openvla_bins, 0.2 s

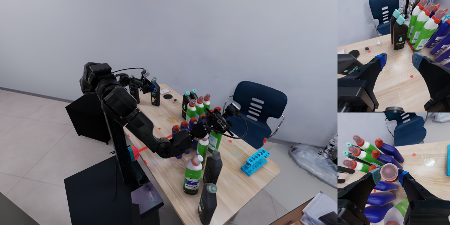R 255 38 812, 36 -2 93, 65 72 -24, 32. L -87 -154 1064, 89 22 41, 21 58 -78, 51. Camera 784, 0 -80 -60

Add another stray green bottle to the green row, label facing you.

124 105 114 128 128 128 0 128 128 128 128 128 128 140
